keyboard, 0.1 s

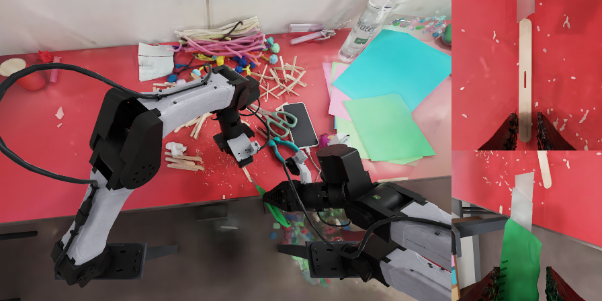R 107 523 97, -75 66 7, 66 75 9, 34. L 30 567 226, 20 89 -41, -90 0 -44, 17. Camera 582, -1 91 40, 100 1 0

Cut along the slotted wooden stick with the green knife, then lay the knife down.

R> d4 r1 w9 i6 q2 l3 x34 L> a9 r18 w1 i1 q1 l1
